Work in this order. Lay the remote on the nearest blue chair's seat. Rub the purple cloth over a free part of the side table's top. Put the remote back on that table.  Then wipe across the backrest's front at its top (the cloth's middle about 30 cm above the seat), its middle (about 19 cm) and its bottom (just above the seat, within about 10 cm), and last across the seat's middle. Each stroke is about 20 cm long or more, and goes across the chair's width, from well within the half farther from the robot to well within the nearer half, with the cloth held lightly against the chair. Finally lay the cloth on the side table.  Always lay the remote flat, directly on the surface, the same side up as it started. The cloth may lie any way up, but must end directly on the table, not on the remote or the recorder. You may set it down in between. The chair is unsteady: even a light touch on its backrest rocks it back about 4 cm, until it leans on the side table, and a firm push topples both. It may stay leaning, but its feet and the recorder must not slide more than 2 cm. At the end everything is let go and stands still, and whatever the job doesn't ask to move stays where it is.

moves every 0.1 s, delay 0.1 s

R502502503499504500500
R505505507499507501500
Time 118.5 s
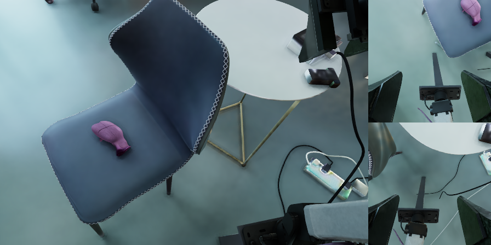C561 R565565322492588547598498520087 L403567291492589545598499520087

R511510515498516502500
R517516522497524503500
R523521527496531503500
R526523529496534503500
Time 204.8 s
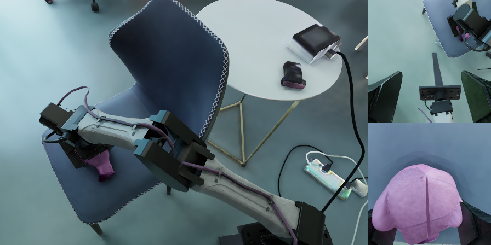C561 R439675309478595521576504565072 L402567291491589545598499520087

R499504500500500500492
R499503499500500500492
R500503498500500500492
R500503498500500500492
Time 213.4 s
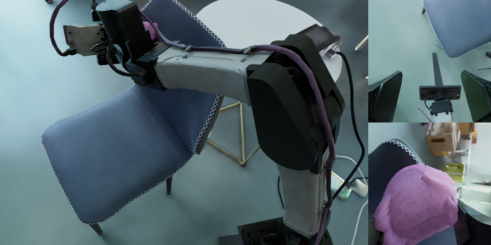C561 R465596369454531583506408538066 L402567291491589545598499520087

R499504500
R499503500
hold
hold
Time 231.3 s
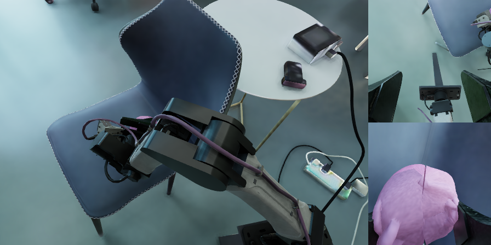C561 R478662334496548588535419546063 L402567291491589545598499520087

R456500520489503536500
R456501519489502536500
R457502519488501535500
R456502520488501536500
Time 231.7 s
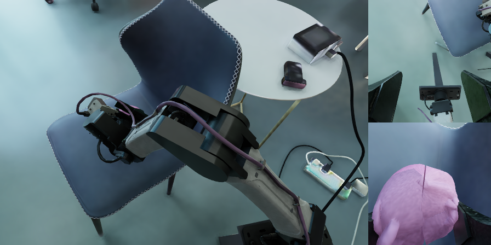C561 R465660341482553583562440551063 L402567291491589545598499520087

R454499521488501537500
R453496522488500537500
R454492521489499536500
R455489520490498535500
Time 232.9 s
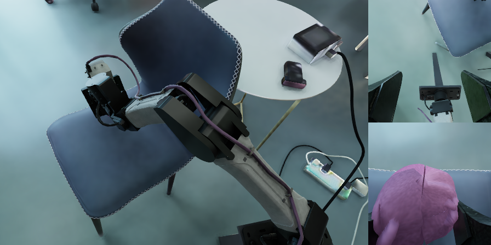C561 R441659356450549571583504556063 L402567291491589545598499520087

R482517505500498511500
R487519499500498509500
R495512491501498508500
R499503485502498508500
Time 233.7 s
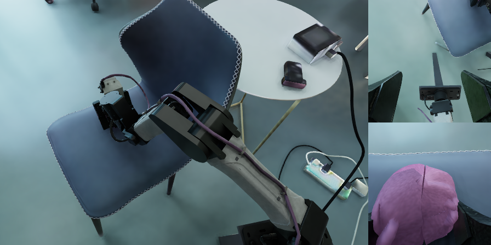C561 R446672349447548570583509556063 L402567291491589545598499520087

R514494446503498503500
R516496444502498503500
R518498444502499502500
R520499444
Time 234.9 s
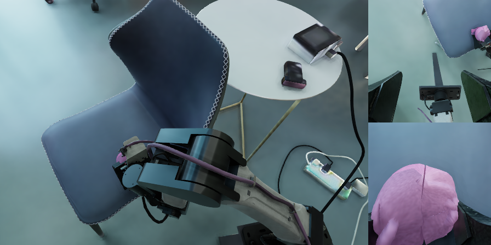C561 R469674301446545571581505559063 L402567291491589545598499520087

R511495486
R506494494
R503494498
R502493499
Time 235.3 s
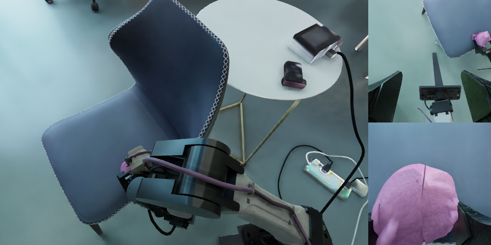C561 R471675298446546571581505558063 L402567291491589545598499520087

R502493499
R501493499
R500493499
R498493500
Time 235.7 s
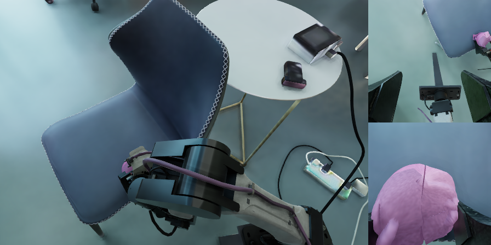C561 R473675298447546571582505558063 L402567291491589545598499520087

R497493500
R496493501
R496494501
R496495501
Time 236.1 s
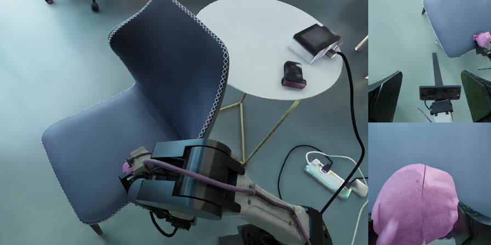C561 R473674298447545572582505557063 L402567291491589545598499520087

R497496501
R497497500
R498498500
R498499500
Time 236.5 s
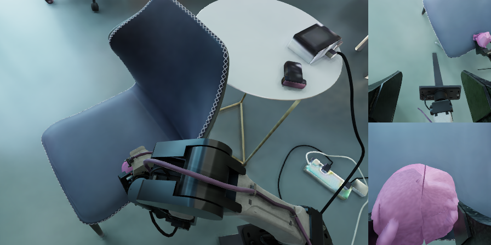C561 R472673298446544572582506557063 L402567291491589545598499520087

hold
hold
hold
R498489501
R496479501
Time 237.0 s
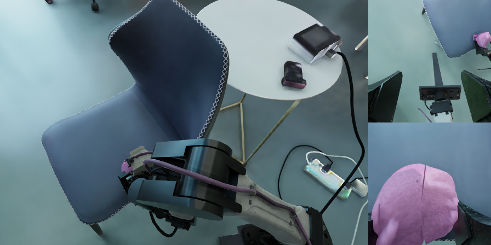C561 R472673298446544572582506557063 L402567291491589545598499520087

R496455502499500500500
R499441502498501498500
R507433502495502496500
R515434502492503495500
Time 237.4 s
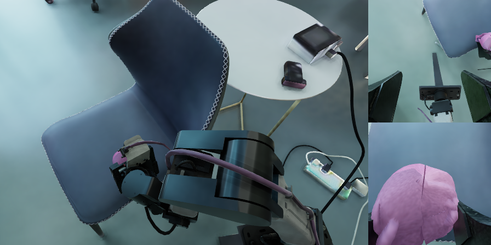C561 R466648299442537573581514557063 L402567291491589545598499520087

R530444499488505492500
R540454498485506491500
R551462496482506489500
R557466493481506490500
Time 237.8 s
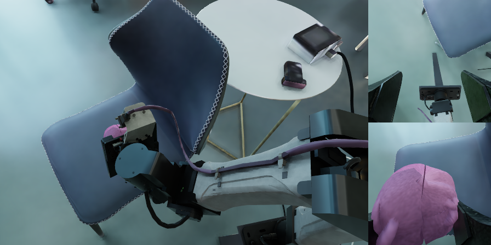C561 R472619300444537574583524550063 L402567291491589545598499520087

R561467495481505490500
R563466498481503490500
R565466504482501490500
R567468506483498489500
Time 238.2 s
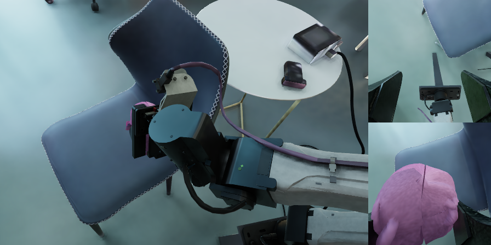C561 R490599304450544574586531540063 L402567291491589545598499520087

R566470506485494488500
R564471506487490488500
R560468505492485488500
R557465505496481489500
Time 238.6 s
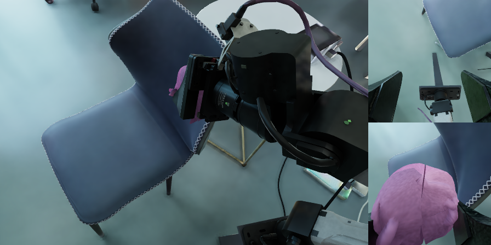C561 R513582313456550574589531532063 L402567291491589545598499520087

R551460506500479489500
R545457508503478490500
R539458517503480489500
R535464526500483489500
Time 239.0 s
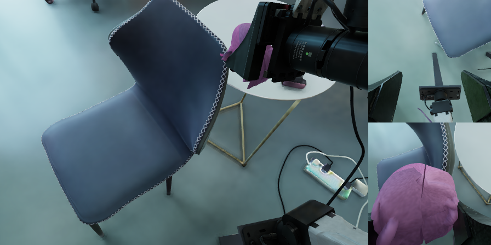C561 R534563322456547577590521539063 L402567291491589545598499520087

R530478541495487488500
R528493552489491489500
R523514560484495489500
R521526563482498490500
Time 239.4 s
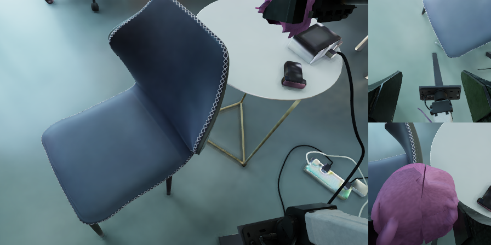C561 R546555342462554575592511538063 L402567291491589545598499520087

R516540561480501491500
R517551561479504490500
R519563557479507489500
R521569554479508489500
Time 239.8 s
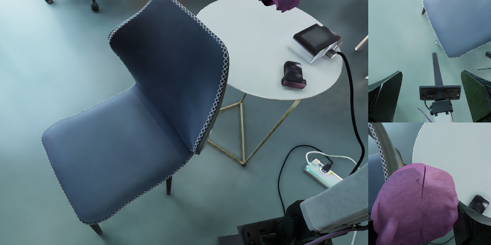C561 R549565365470568567594509533063 L402567291491589545598499520087

R520571544480507489500
R519569537481506490500
R517565526483505491500
R515561519484504492500
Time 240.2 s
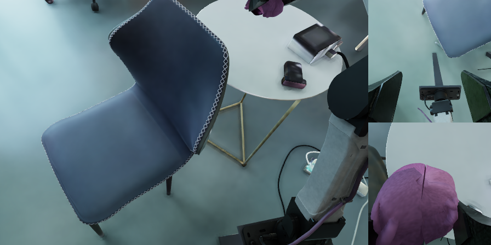C561 R553584381482579559597503525063 L402567291491589545598499520087

R512560513485503494500
R510559512485503494500
R508554507486502496500
R506548503487501497500
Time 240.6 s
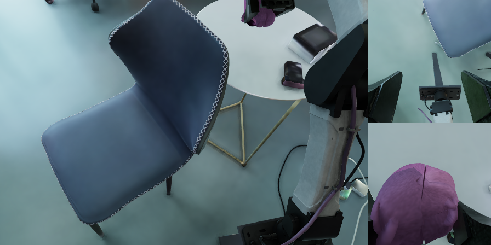C561 R555597388489584554598499521063 L402567291491589545598499520087

R505536495489500498500
R504524493491500499500
R503529496491500500500
R502541498490499500500
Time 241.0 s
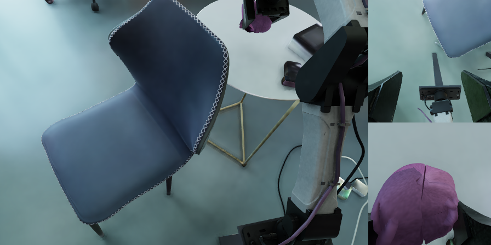C561 R556601388491585551598498520063 L402567291491589545598499520087

R501547499490499500500
R500551500490499500500
R501549499491499500500
R502544500492500501500
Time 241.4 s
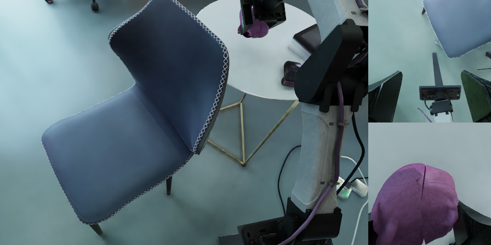C561 R556607389492587548598498520063 L402567291491589545598499520087

R501540499493500501500
R501534498494499501500
R501531497494499501500
R502524496495500501500
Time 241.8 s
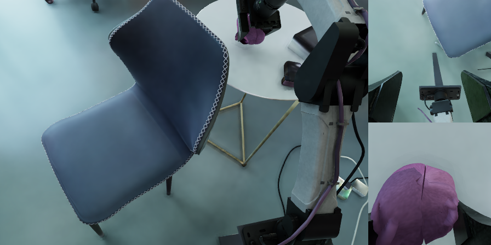C561 R556614389492588546598498520063 L402567291491589545598499520087

R502518497496500501500
R501516496495499501500
R501512496496499501500
R501512496496499501500
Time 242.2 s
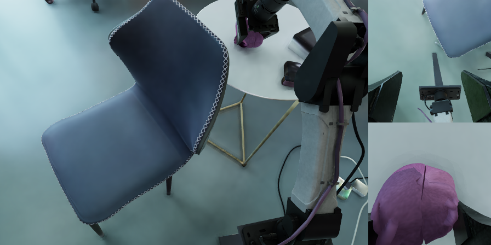C561 R556615389492588546598498520063 L402567291491589545598499520087

R501512496496499501500
R500511496496499501500
R499511496496499500500
R500511496496499500500
R500509496496500500500
R500504497
R500500497
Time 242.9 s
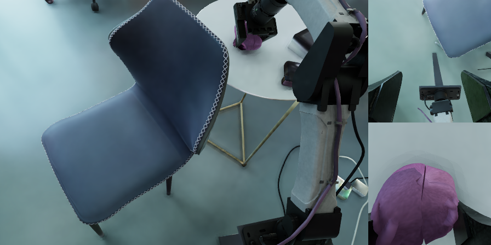C561 R556618389492589544598499520063 L402567291491589545598499520087

R499500497
R500501497
R500500498
hold
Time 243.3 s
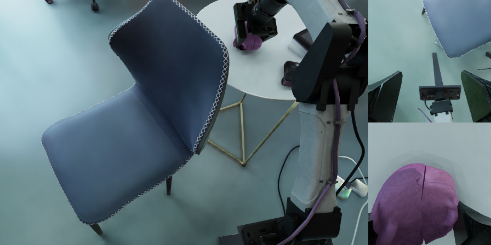C561 R556618389492590543598499520063 L402567291491589545598499520087

hold
hold
hold
hold
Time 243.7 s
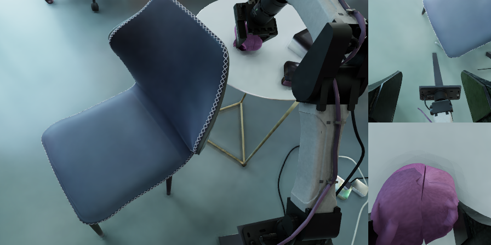C561 R556618388492590542598499520063 L402567291491589545598499520087

hold
R499500501501500501525
R499500501501500501525
R499500501501500501516
hold
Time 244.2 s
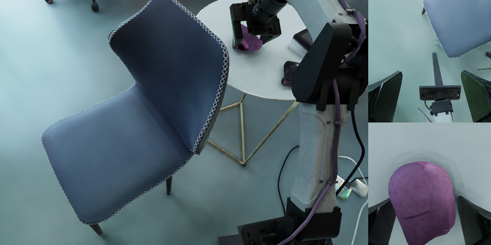C561 R556618388492590542598499520086 L402567291491589545598499520087

hold
hold
R501487502503500500500
R501476501505500500500
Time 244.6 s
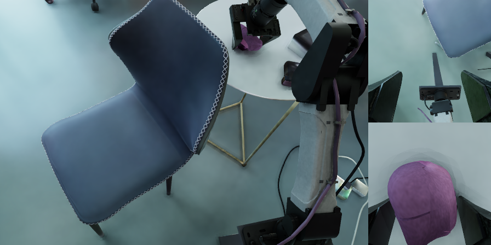C561 R556619388492590542598499520086 L402567291491589545598499520087

R502453497508500500500
R503430493511500501500
R504414488513500501500
R504407486514500501500
R504420486512500500500
R504441485508500500500
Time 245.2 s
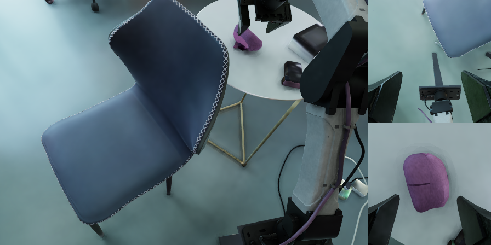C561 R556598386491585552598498520086 L402567291491589545598499520087

R503465486504500500500
R503477489
R503480491
R503480492
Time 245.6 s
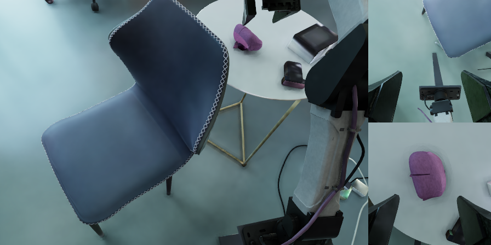C561 R557595385490584553598498520086 L402567291491589545598499520087

R503479492
R503480492
R502481494
R501487496
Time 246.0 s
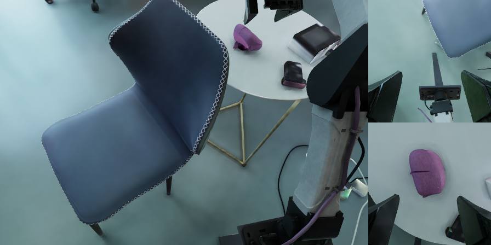C561 R557591384490583555598498520086 L402567291491589545598499520087

R500496498
hold
R500502501
R500502501
